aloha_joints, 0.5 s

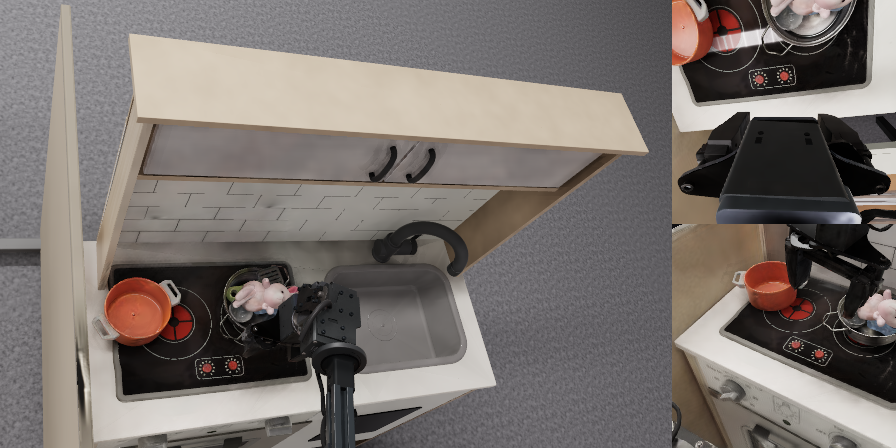R joints -21 -15 28 8 78 -11, 217 -59 130, 1 11 -99, -21 -97 -11, 56. Camera 14 249 889, 39 -47 -79, -26 -88 39
[-0.366, -0.256, 0.486, 0.141, 1.360, -0.191, 1.00]

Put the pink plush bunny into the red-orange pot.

[-0.410, -0.166, 0.413, 0.194, 1.357, 0.014, 1.00]
